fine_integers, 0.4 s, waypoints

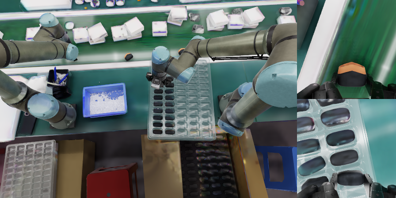R 148 -69 48, 0 1 -100, 31 95 1, 51. L 390 451 14, 0 0 -100, 94 35 0, 53. Camera -270 -2 1022, 32 0 -95, -6 -100 -1
14767,-6893,4756,4947,31007,106,5071,39030,45084,1440,-17904,-25788,-62,5254

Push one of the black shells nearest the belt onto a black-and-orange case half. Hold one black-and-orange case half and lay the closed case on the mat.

14734,-6879,6614,5035,30992,107,1055,38931,45001,3860,-17909,-25797,-64,1244
